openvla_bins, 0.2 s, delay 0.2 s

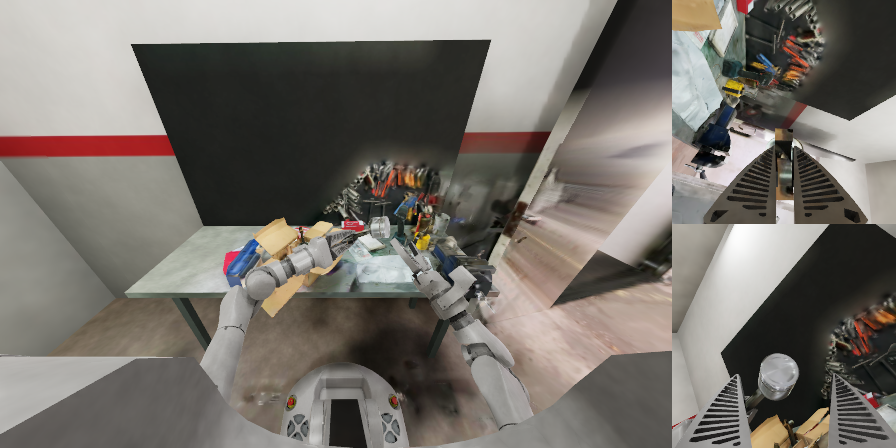R 225 66 646, -41 -73 55, 69 16 71, 117. L 58 43 694, 81 -36 47, -26 -93 -26, 21. Base. Camera 703, -1 -87 -49

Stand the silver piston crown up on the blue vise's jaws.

127 130 124 130 124 130 248 134 131 126 125 134 122 0 128 128 128
